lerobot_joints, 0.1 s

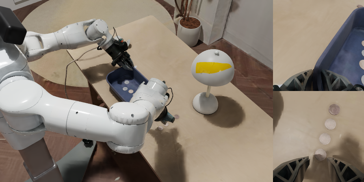R joints 0 -40 -30 -91 113 38 -22, 479 -211 45, 28 11 -95, 37 -93 0, 33. L joints 57 -63 -64 -66 -2 29 -56, 560 130 47, 38 -60 -71, -83 -56 4, 11. Camera -43 -792 1086, 38 55 -74, 82 -57 0
{"right_j1.pos": 0.0, "right_j2.pos": -40.4, "right_j3.pos": -30.5, "right_j4.pos": -91.2, "right_j5.pos": 113.2, "right_j6.pos": 38.0, "right_j7.pos": -21.7, "right_grip.pos": 39, "left_j1.pos": 56.5, "left_j2.pos": -63.2, "left_j3.pos": -63.7, "left_j4.pos": -65.7, "left_j5.pos": -1.9, "left_j6.pos": 29.5, "left_j7.pos": -55.7, "left_grip.pos": 13}

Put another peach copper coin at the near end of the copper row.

{"right_j1.pos": 2.3, "right_j2.pos": -41.2, "right_j3.pos": -27.8, "right_j4.pos": -94.8, "right_j5.pos": 123.7, "right_j6.pos": 37.5, "right_j7.pos": -32.6, "right_grip.pos": 39, "left_j1.pos": 56.5, "left_j2.pos": -63.2, "left_j3.pos": -63.7, "left_j4.pos": -65.7, "left_j5.pos": -1.9, "left_j6.pos": 29.5, "left_j7.pos": -55.7, "left_grip.pos": 4}
